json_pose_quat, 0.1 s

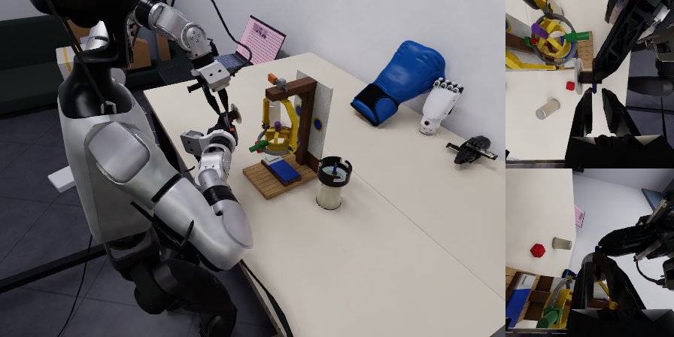R 246 56 179, 53 85 -2, -14 11 98, 16. L 248 85 189, 19 -31 -93, -98 0 -20, 14. Camera -11 -546 585, 36 67 -65, 88 -48 -1
{"right": {"position": [0.246, 0.056, 0.179], "rotation": [0.252, 0.135, 0.701, 0.653], "gripper": 0.016}, "left": {"position": [0.248, 0.085, 0.189], "rotation": [0.041, 0.682, -0.707, 0.181], "gripper": 0.014}}

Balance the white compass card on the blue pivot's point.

{"right": {"position": [0.244, 0.057, 0.180], "rotation": [0.253, 0.136, 0.702, 0.651], "gripper": 0.000}, "left": {"rotation": [0.041, 0.682, -0.708, 0.182]}}
